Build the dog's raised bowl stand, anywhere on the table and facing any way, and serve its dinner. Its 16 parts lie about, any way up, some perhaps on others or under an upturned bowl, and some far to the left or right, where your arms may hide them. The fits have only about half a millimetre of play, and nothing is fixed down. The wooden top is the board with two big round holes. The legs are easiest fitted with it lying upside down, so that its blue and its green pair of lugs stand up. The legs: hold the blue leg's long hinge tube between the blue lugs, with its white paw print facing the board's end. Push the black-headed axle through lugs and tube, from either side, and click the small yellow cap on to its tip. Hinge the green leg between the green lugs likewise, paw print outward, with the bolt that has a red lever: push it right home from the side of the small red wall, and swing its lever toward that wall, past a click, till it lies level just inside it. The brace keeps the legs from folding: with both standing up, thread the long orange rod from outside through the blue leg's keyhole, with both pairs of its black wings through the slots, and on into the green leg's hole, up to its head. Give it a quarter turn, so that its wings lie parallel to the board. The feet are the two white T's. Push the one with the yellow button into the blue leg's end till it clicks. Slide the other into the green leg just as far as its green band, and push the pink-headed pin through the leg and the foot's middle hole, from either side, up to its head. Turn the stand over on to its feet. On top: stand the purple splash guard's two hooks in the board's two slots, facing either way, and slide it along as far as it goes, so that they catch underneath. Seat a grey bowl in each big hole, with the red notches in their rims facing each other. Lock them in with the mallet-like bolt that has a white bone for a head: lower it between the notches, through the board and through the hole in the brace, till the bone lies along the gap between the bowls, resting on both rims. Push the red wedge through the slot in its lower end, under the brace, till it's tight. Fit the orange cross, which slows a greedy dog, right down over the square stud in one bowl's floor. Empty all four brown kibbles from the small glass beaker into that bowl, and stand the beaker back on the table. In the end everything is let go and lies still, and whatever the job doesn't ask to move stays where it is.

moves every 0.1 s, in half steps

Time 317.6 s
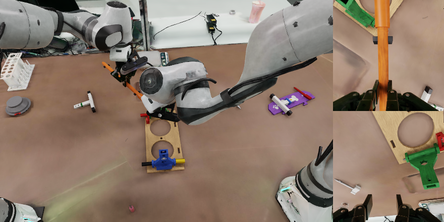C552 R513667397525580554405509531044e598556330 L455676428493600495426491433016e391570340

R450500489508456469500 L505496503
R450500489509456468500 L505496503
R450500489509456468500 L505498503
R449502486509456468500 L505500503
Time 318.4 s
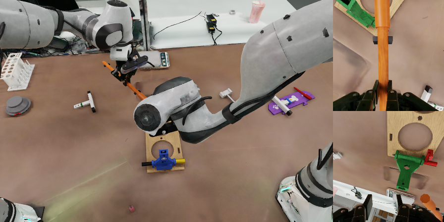C552 R500663392513567573406531488044e594557329 L455675429493600496426491434016e391570340

R453506484512456467500 L502504501
R454506482512458467500 L502504501
R452506482513456470500 L502504501
R449506483513456470500
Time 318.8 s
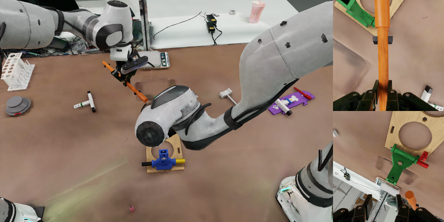C552 R493662389503560580416545470044e593557328 L455676429492600495426491434016e391571340

R444508482513456470500
R440510482511456469500
R435518490510456471500
R436524499509460472500
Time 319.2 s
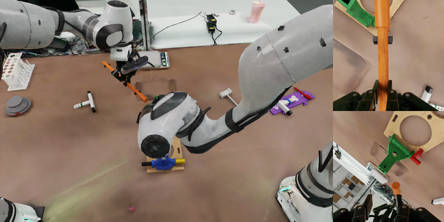C552 R486660386492554584431557456044e592558327 L455676429493600495426491433016e391571340

R446526505508468477500
R460532517504480483500
R470532523501490488500
R476532529498494492500
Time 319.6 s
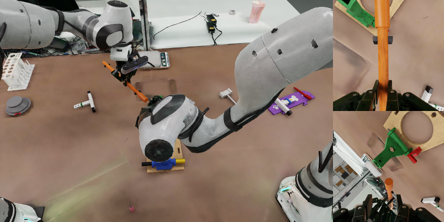C552 R482662386486552584439563451044e591559329 L455676429493600495426491433016e391571340

R478530533500496493500
R478528533499498494500
R476528532499498494500
R476528532499498494500
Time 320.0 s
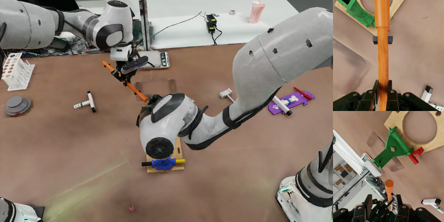C552 R482664389485552584440563451044e590559330 L455676429493600495426491433016e391571340

R477528528
R477524523
R478522519
R477520516
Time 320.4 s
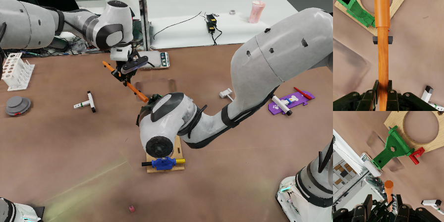C552 R482665390485552584441564451044e589560331 L455676429493600495426491433016e391571340

R480518516
R480518516
R481518514
R485514509
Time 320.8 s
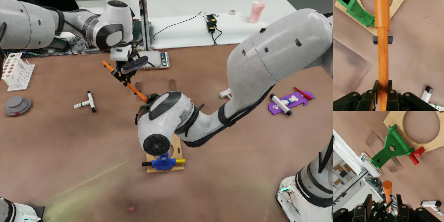C552 R480666392486553584442564450044e588561332 L455676429493600495426491433016e391571340

R491508503
R495502497
R501494496
R503490495
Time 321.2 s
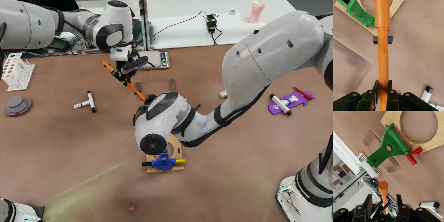C552 R478668392486553584442564449044e586563333 L455676429493600495426491433016e391571340

R507490497
R509492501
R509492501
R509492501
R509492501
R507492500
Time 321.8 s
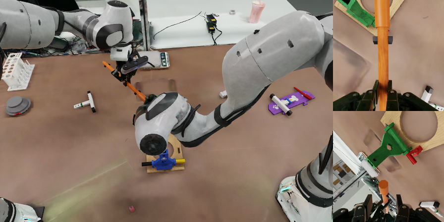C552 R478667392486553584442564450044e586563333 L455676429493600495426491433016e391571340

R508494498
R508498498
R508500498
R508502498
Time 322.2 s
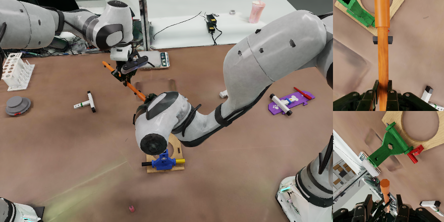C552 R479667392486552584442564450044e586562333 L455676429493600495426491433016e391571340

R507502497
R504502498
hold
hold
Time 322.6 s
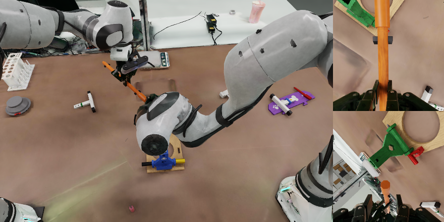C552 R479667392486552584443565450044e587562333 L456676429493600495426491433016e391571340

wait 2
R496512517
R492522533
R490532548500502500500
R482540556
R475544548
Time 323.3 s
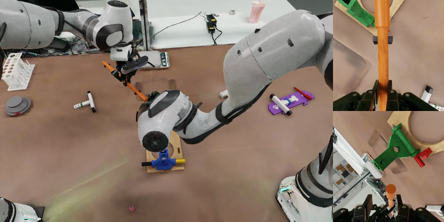C552 R481668397488551585443566452044e586563334 L456676429493600495426491433016e391571340

R470544542
R466542537
R464540533
R466536530495498504500
